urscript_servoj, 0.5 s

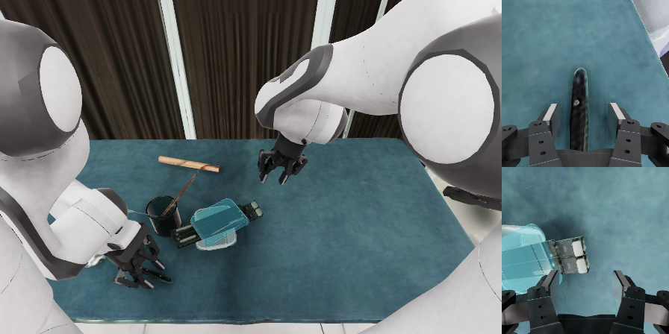R joints 10 3 4 -135 27 136 -62, 474 -77 175, -6 32 -95, 19 -93 -32, 50. L joints -35 7 44 -163 -52 142 122, 268 250 23, -16 -44 -89, -95 32 1, 45. Camera -81 -11 752, 72 0 -69, -1 -100 -1
servoj([0.1689, 0.0465, 0.0757, -2.3627, 0.4725, 2.3664, -1.0854]) # right
rq_move(106) # right
servoj([-0.6116, 0.1300, 0.7692, -2.8494, -0.9101, 2.4755, 2.1269]) # left
rq_move(120) # left

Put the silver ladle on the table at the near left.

servoj([-0.4461, -0.3283, 0.7776, -2.9293, -0.2588, 2.3988, 1.5848]) # left
rq_move(121) # left
